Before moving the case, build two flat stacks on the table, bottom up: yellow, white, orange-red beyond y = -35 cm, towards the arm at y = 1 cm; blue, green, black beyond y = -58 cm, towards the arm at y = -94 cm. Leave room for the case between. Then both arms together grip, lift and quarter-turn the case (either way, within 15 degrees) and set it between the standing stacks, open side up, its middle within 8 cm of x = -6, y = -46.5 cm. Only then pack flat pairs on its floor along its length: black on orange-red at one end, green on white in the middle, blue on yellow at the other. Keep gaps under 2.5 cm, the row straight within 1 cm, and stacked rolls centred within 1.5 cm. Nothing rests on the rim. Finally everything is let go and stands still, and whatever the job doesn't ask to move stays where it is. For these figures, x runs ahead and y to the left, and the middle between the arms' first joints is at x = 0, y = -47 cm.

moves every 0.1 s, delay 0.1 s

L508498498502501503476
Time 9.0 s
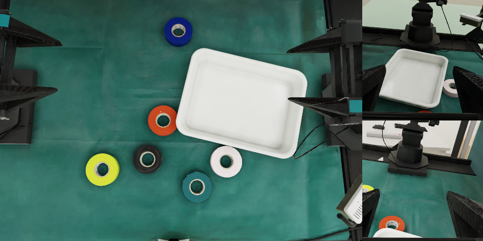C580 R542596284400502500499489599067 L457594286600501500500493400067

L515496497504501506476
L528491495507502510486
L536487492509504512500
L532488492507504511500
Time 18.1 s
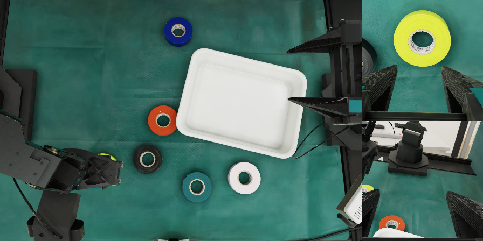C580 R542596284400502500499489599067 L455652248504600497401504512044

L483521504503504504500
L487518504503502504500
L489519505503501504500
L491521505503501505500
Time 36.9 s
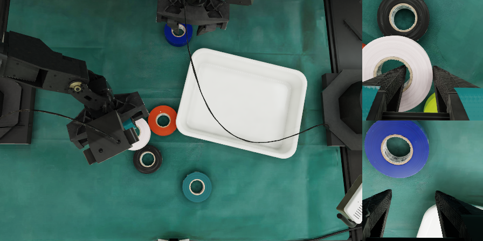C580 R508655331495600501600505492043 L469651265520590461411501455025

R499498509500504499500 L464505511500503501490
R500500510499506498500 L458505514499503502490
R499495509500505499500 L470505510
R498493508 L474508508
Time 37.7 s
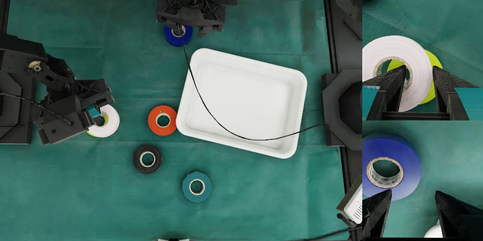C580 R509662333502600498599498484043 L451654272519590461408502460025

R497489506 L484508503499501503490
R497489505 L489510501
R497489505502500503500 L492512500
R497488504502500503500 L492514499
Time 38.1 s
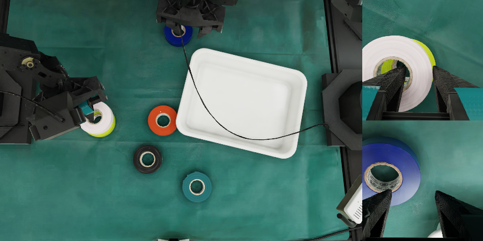C580 R509663334503600497598497483043 L449655273519590461408502461025

R498489504502500503500 L492514499
R498490504 L492515499499500503490
R499490503 L492514500499500503490
R500490503 L493511500499500503490
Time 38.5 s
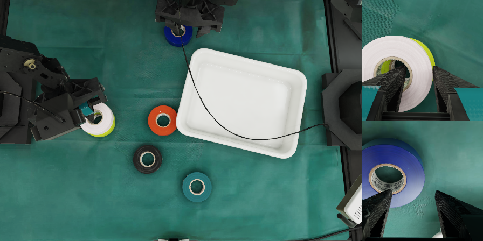C580 R508663334501600498598498483043 L449658273519590461408503461025

R500490503 L493508499499500503490
R500490503 L493507498499500504490
R500489502 L493507498499500504490
R500489502 L493507498499500503490
R501490502 L493507498499500503490
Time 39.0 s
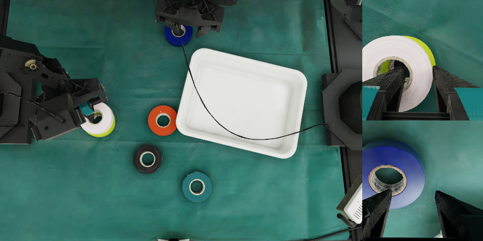C580 R508663334501600498598498483043 L448659273519590461408502461025

R500490502 L495505499
R500493501 L497504499
R500496500 L498502500
hold
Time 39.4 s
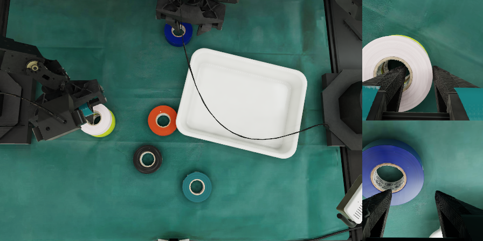C580 R508661335500600499598500483043 L447660273517590460408500461025

hold
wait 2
R499504503 L501505498
R498508505 L502511496499501501490
R498519504 L502509497
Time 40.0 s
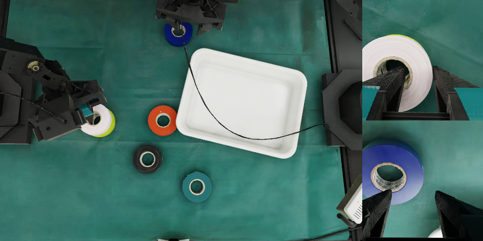C580 R508661335500600499598500482043 L447662273517590460408500461025

R499530504 L501503497
R500528501 L501500497500501500514
R502521499 L501501498500501500514
R502513499 L501500498500501500510
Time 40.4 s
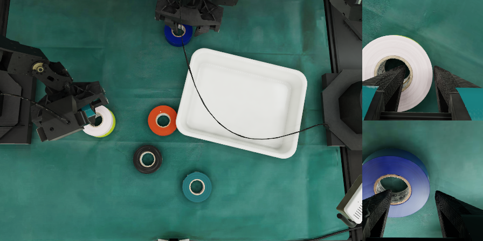C580 R507665336498600500598502482043 L447663273516590460408499461037

R503512499 L501500498
R503512499 L502499499
R502509499
R501505500 L503496501500500498500
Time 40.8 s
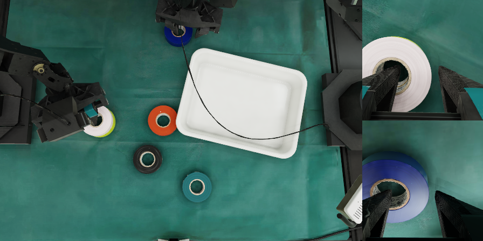C580 R508668336500600499598500482043 L447663272516590459408499461037

R501503500 L505493501
R499500500501500500467 L505490502
R500501500500500500467 L504489503
R499500500500500500480 L502487504
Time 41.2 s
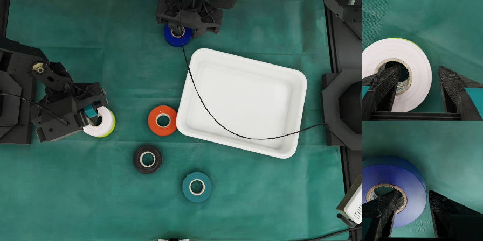C580 R508668336500600500598500483024 L447661272516590459407499463037

R500500499500501500486 L502484505
R497485500501501501486 L505484505502500498500
R494471502502500503486 L507487505503501498500
R492463504502500504490 L507489504503502499500
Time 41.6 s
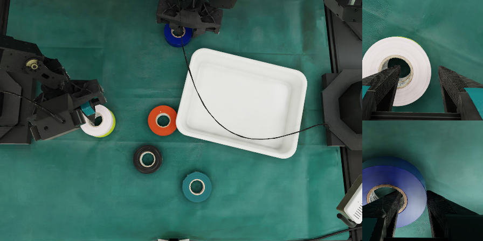C580 R509668336502600499598498482024 L448657273516590460407500463037

R490451503503500505490 L509492502502503499506
R492444502503500505490 L511493502503503499506
R493440500502500505490 L512494502503503500500
R493454500502500505490 L508496501502502500500
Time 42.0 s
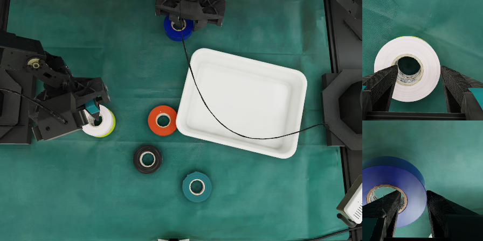C580 R508656336501600500598499482024 L450655274515592463406502467043

R498464487502500504490 L510496501503503500500
R504469474502500504490 L512497502504504500500
R508469464501500503490 L515497502504504500500
R505477473501499503490 L511497501502503500500
